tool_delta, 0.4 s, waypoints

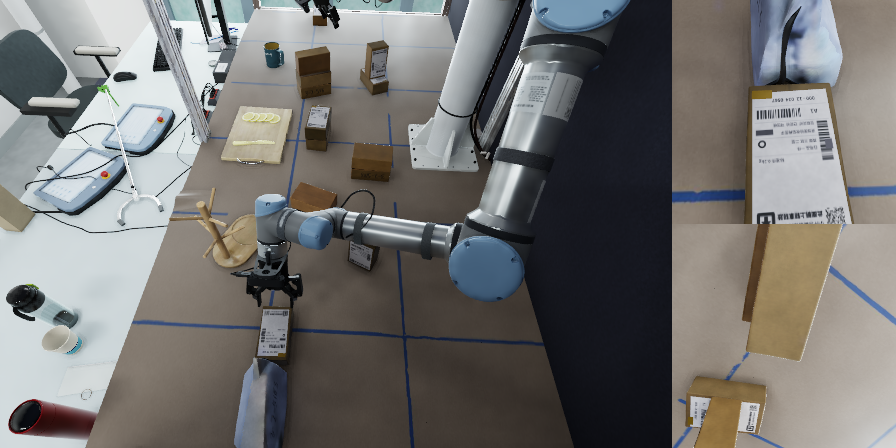R -10 711 1529, 31 91 26, -55 -5 83, 88. L -155 924 359, -2 88 -48, -100 0 5, 87. Camera 1003, 1 82 57, 100 -1 0

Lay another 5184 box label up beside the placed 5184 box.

R495486493502500502500 L500500500500500500501
